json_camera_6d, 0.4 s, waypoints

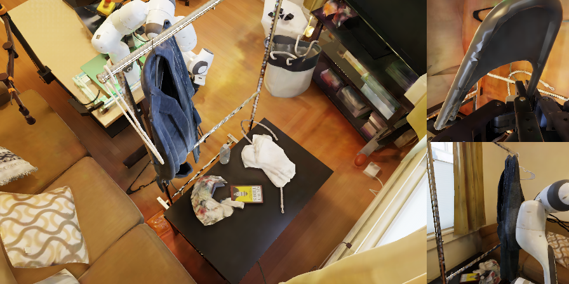R -166 -257 1986, -41 72 56, 54 -31 79, 7. Camera 1827, 0 -46 -89
{"arm": {"position": [-0.166, -0.257, 1.986], "rotation": [-0.738, -0.622, 0.261, 0.537, -0.308, 0.785], "gripper": 0.007}}

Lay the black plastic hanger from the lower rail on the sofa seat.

{"arm": {"position": [-0.305, -0.228, 1.908], "rotation": [-0.580, -0.799, 0.158, 0.770, -0.475, 0.426], "gripper": 0.000}}
